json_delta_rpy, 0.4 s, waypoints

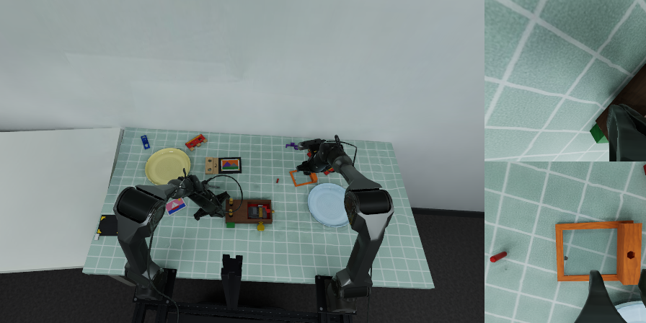R 429 -228 74, 24 6 -97, 28 -96 1, 33. L 244 104 28, -4 -44 -90, 52 -77 36, 0. Camera -141 30 1025, 53 1 -85, 6 -100 3

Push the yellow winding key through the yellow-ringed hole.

{"right": {"position": {"x": 7.1, "y": -16.2, "z": -9.8}, "rotation": {"roll": 0.9, "pitch": 0.2, "yaw": 0.2}}, "left": {"position": {"x": 20.4, "y": 3.4, "z": -6.3}, "rotation": {"roll": 0.6, "pitch": -3.2, "yaw": 2.0}}}
